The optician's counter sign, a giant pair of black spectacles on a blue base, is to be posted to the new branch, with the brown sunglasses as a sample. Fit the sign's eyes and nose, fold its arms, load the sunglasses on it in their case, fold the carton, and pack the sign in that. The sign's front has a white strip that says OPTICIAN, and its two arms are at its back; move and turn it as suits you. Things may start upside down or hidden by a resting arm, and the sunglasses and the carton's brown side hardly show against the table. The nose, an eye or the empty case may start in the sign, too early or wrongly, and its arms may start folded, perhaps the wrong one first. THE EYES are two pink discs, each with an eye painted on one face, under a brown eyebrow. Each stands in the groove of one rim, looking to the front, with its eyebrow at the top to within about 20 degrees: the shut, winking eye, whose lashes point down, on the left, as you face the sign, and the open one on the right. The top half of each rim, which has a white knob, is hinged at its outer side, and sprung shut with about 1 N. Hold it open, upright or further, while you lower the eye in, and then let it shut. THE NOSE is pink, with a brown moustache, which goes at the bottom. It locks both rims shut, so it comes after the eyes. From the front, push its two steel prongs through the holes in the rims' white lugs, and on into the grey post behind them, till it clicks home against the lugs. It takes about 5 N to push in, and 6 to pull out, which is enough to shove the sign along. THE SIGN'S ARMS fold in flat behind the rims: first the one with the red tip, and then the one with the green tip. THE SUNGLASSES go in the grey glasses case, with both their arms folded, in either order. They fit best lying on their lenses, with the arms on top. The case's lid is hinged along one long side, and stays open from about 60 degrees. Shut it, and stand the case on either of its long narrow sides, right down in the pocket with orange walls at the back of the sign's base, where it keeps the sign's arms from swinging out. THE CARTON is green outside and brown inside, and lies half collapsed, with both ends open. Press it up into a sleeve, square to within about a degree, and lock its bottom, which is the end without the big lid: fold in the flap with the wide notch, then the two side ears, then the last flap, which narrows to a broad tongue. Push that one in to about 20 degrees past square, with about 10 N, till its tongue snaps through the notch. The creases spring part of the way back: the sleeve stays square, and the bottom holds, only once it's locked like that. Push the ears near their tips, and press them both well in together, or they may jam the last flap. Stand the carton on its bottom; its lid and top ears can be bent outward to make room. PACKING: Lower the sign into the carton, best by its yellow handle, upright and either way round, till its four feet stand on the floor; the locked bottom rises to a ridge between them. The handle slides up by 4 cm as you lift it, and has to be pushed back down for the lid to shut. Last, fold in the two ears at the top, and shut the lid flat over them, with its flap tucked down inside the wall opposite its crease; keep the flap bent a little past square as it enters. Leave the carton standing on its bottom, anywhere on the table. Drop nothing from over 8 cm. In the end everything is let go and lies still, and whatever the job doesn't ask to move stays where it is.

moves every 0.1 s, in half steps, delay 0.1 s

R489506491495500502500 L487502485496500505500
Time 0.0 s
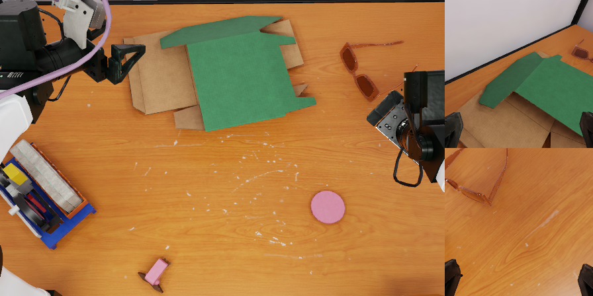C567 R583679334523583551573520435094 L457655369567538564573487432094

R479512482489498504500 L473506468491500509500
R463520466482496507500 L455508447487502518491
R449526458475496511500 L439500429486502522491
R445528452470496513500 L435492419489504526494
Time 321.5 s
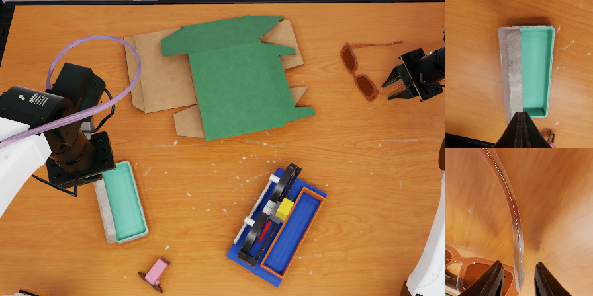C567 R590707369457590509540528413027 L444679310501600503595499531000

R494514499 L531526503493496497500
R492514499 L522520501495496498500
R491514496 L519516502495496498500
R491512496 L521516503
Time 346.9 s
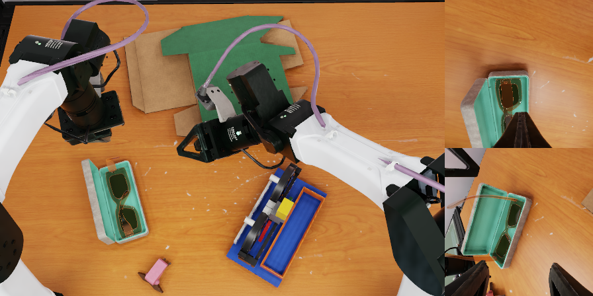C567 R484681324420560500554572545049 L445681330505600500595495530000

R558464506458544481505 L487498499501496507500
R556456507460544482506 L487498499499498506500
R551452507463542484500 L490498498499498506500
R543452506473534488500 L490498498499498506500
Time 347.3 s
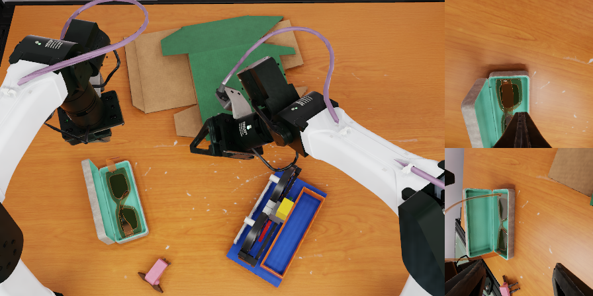C567 R490681324426567500566573518055 L445681330505600500595496531000

R539456506478530490500 L489498500499498506500
R535460505483526490500 L489498500499498506500
R534460506484524491500 L489498500499498506500
R532456507486524492500 L490500498499498506500
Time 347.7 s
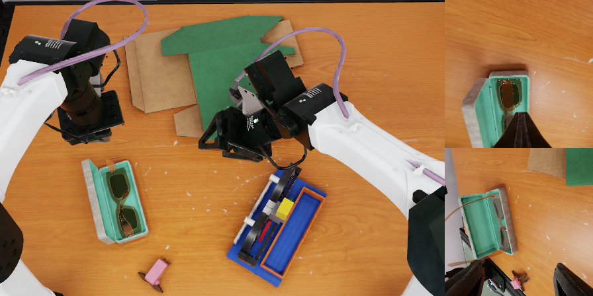C567 R494679323429571499571571501056 L445681330505600500595496531000

R527458508492520494500 L490500498499498506500
R527458508492520494500 L490500498499498506500
R527458508490520493500 L490500498499498506500
R526456510493518495500 L490500498499498506500
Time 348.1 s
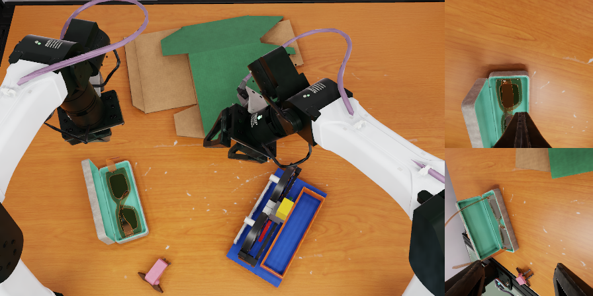C567 R497679323431573498573568490056 L445681330505600500595496531000

R522458510498514495500 L490500498499498506500
R518466508502510496500 L490500498499498506500
R515466506503508497500 L492500499
R514466508505506498500 L496500500
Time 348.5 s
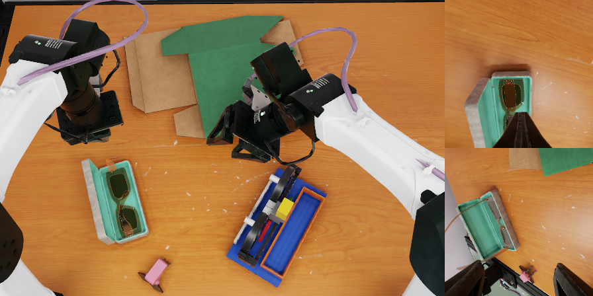C567 R498678323433574497573566483056 L445681330503600500595497531000

R513464510505506498500
R513464510507506499500
R511464509507506499500
R513466510507506499500
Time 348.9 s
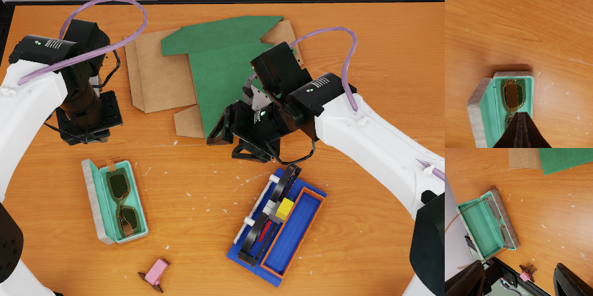C567 R498677323433574497574566483056 L444681330502600500595498532000

R513466510507506499500
R513466510507506499500
R513466510507506499500
R511466509507506499500
R511468509507506499500
R507476505504504500500
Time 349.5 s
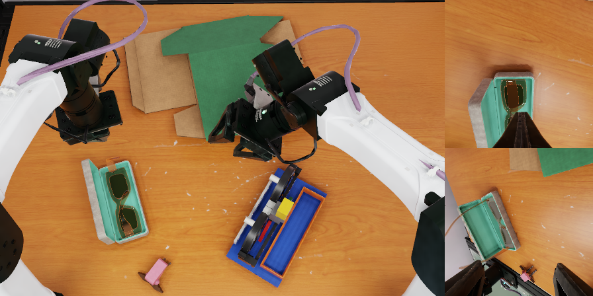C567 R499676324433574498574566483056 L444681330502600500595498532000

R505488502
R504494502
R503494503
R503494503
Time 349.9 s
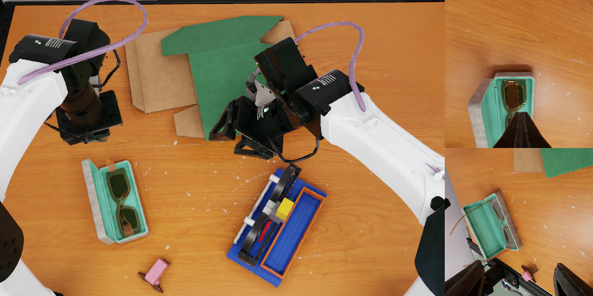C567 R499674324433574500573566483056 L444681330502600500595498532000

R503492503
R503492503
R503494503
R503492503
R503492503
R502492505
R502492505
R502492505 L501504483
R503494503 L504508467
R503494503 L510516443
R503494503 L516518424
R503494503 L521520428507502499500
R503494503 L521528437510500498500
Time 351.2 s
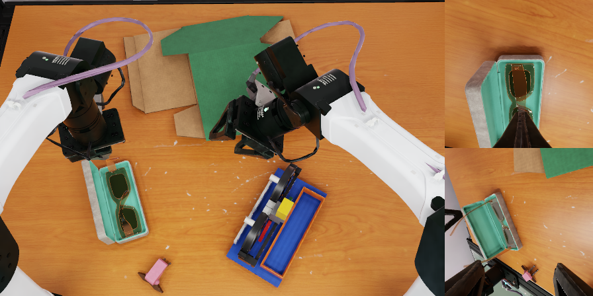C567 R499674324433575500573566483056 L445685321500600495595501532000

R501494503 L515546452510498498500
R501496503 L510562463508498497500
L505572478508498497500
L504576491511498496500
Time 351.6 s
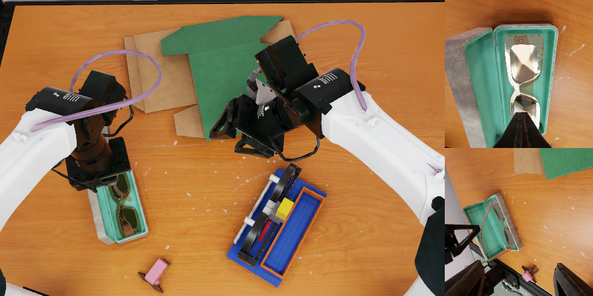C567 R500674324433575500573566483056 L446692311500600494595502531000

L502574505512498497500
L500572515512500497500
L501550518512500497500
L502532516508500497500
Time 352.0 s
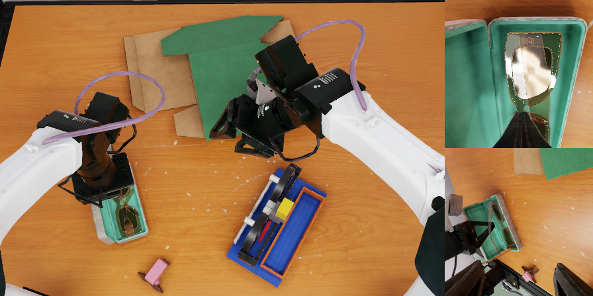C567 R500674325433575500574566483056 L446702309500600496595501532000

L499496508508502497500
L495470502
L485428489
L478386481
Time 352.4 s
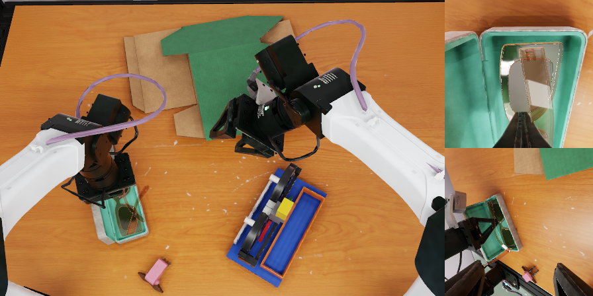C567 R500674325434575500574566483056 L446704311501600498595500532000

L476370455
L479378425
L492426396493506501500
L505462384488506503500
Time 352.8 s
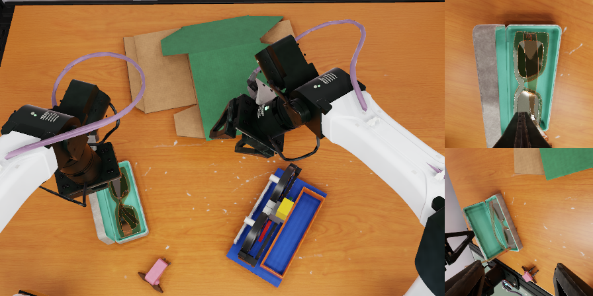C567 R500674325434575500574566483056 L444686307503600504594496534000

L516488389488504501500
L523504388490500502500
L522508396490496502500
L523508409493494501500
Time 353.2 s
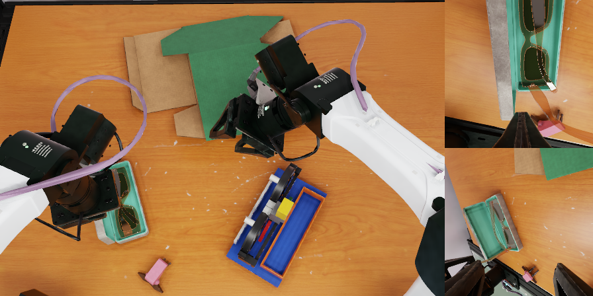C567 R500673325433575500573566483056 L447681293502600502596497529000

L512508438495492502500
L515510461495492502500
L520510478495492502500
L526510485497494501500
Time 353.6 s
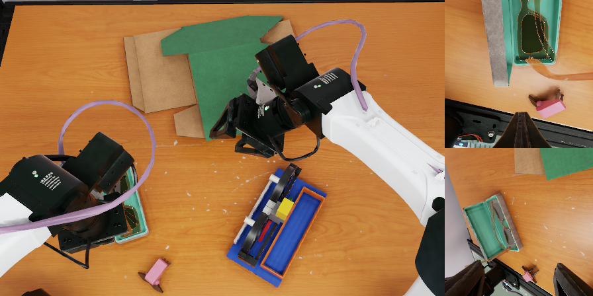C567 R500673325433575500573566483056 L451681285502600501595498530000

L526510492
L521506496
L519502502
L519500506
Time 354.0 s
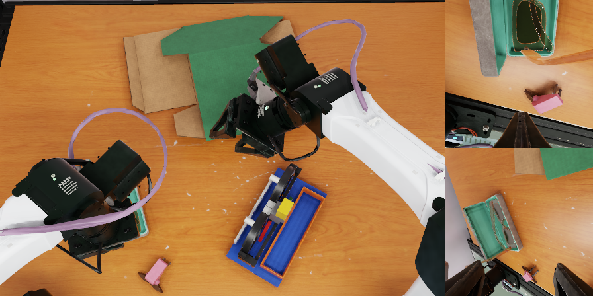C567 R500673325433575500573566483056 L454682283500600498595500531000

L521498512
L523500512
L519500511
L516500509
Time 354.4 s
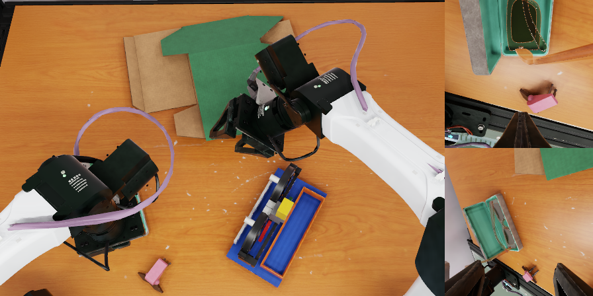C567 R500673325433575500573566483056 L456682283500600498595501532000

L510500507
L508500506
L507500505
L507500505
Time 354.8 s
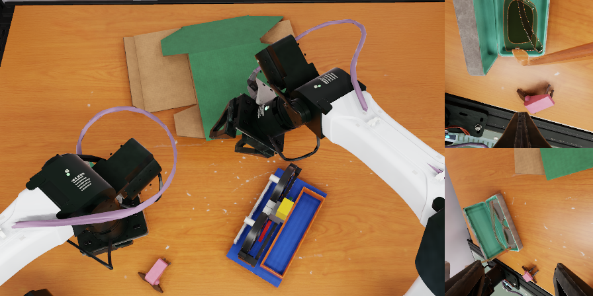C567 R500673325433575500573566483056 L457682284500600498595501533000

L507500505
L507500505
L507500505
L507500505
L507500505
L504500502
L502500501
hold
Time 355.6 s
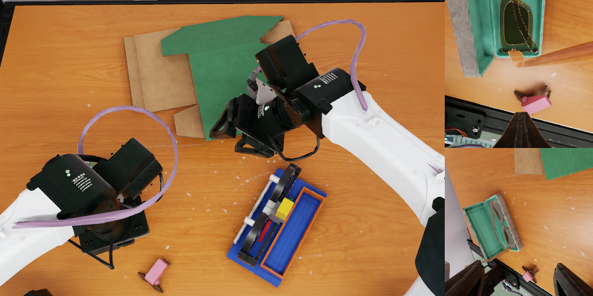C567 R500673325433575500573566483056 L458682284501600499595499532000

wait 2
L495500511
L491500525
L484504546
L479508563
L476516568500506500500
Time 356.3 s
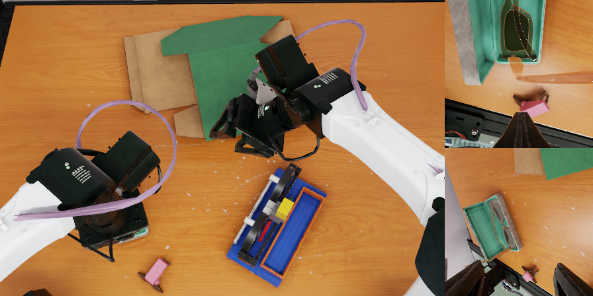C567 R500673325433575500573566483056 L457682288501600499594500535000

L476520568500510500500
L479534558503512499500
L481544553503512499500
L484556541503510497500
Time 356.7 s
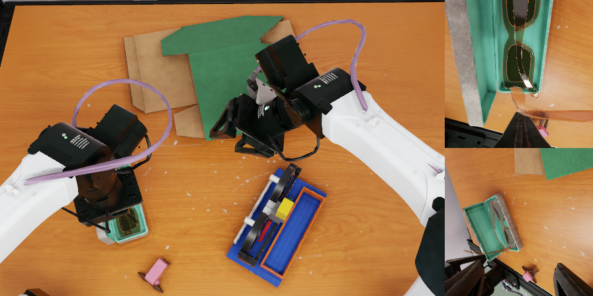C567 R500673325433575500573566483056 L453686297500600498593500536000

L483570529500510500500
L482580516500508500500
L484582511500508500500
L488578503501508498500
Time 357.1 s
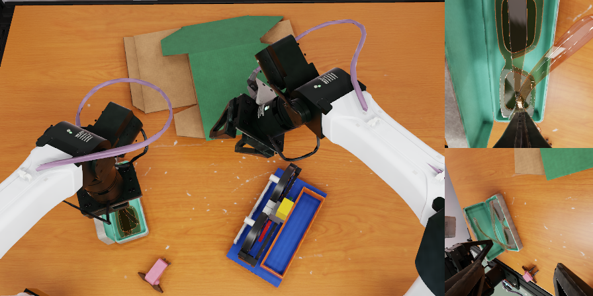C567 R500673325433575500573566483056 L451695302501600499594500534000

L492574499503506499500
L494552499503506499500
L496532500
L497516501
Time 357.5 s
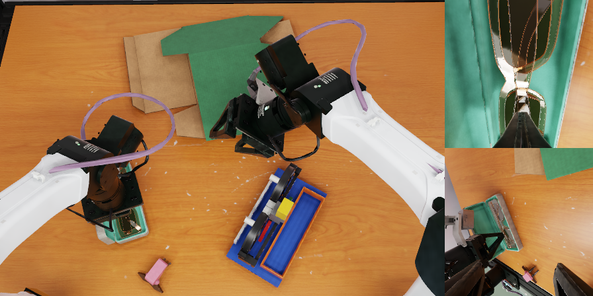C567 R500673325433575500573566483056 L450704301501600499594500534000

L496516500
L493492510
L488468521
L483422528
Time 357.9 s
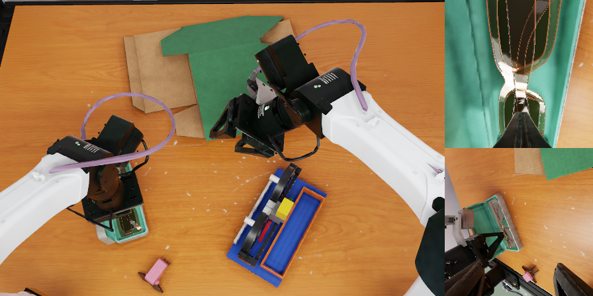C567 R500673325433575500573566483056 L450703302501600500594499533000

L480384526
L477386503495506502500
L475402478489506504500
L476444461487506505500
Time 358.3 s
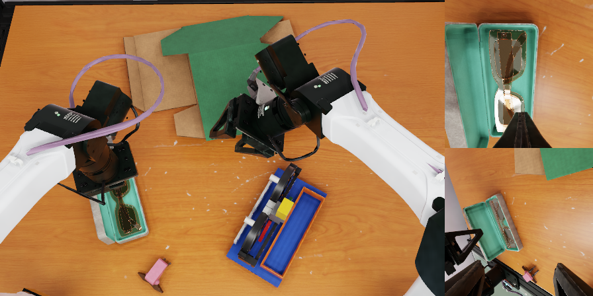C567 R500673325433575500573566483056 L451688311503600506594495534000

L479470462487506505500
L482488470490504502500
L485492480495504502500
L489492486
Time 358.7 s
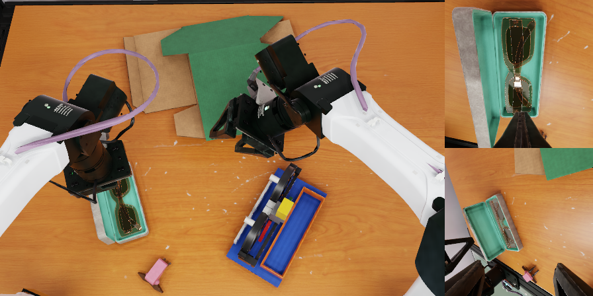C567 R500673325433575500573566483056 L449684308501600501594498533000

L490492489
L491492490
L491492490
L491492490
L491492490
L491492490
L491492491
L492496492
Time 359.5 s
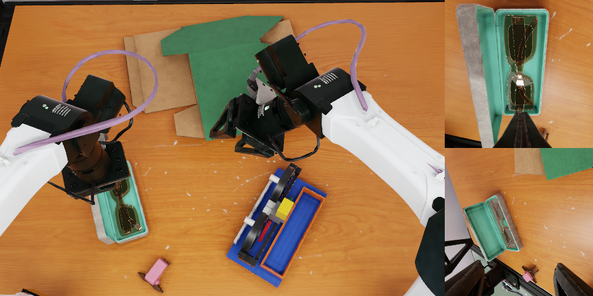C567 R500673325433575500573566483056 L449683307501600501595499533000

L495500496
L497502497
hold
hold
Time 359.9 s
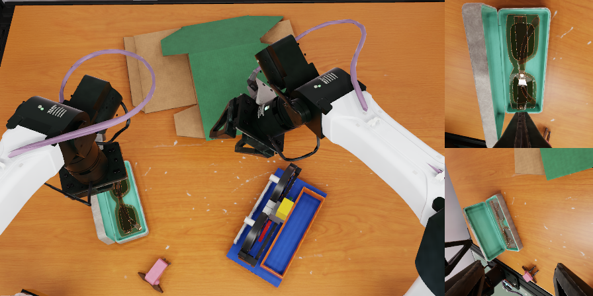C567 R500673325433575500573566483056 L448682307501600501595498532000

hold
L477502492
L457502488
L430508480
L418514473
L425518471495506502500
